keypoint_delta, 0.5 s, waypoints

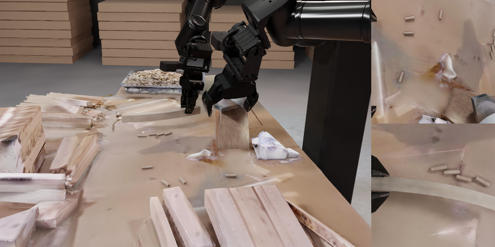R 6 510 1382, -17 98 -8, -46 0 89, 18. L 105 366 959, -13 93 35, 94 0 35, 100. Camera 580, 0 38 93, 100 0 0

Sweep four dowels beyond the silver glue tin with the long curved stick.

R502506500507499506512499466 L470531554468505467557503523
